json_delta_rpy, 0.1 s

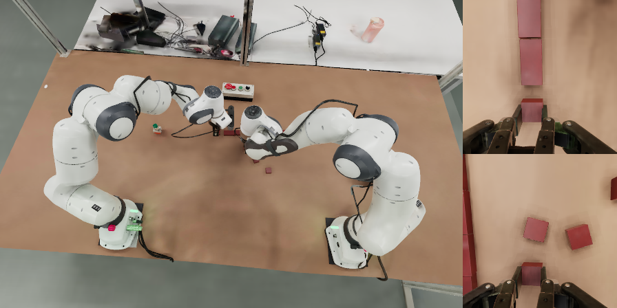R 388 -42 22, 0 0 -100, -100 -8 0, 28. L 470 122 21, 0 0 -100, -100 -8 1, 28. Camera -141 14 1178, 39 1 -92, 8 -100 2

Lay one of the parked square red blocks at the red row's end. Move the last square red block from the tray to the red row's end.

{"right": {"position": {"x": -0.3, "y": -0.5, "z": 1.7}, "grip": 0.54}, "left": {"position": {"x": 0.5, "y": -3.2, "z": -0.9}, "grip": 0.00}}
